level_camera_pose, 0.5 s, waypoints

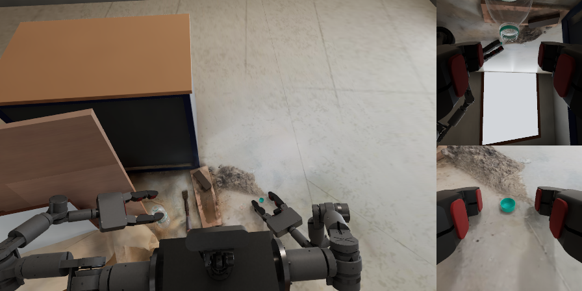R 272 1592 590, -39 50 77, 89 1 45, 106. L -330 1318 457, 81 51 30, -32 -5 94, 106. Camera 1619, -1 85 53, 100 1 0
R568898398461550577589501545106 L417829364581551530468495594106

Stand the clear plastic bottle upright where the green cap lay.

R568899398459550576588500547106
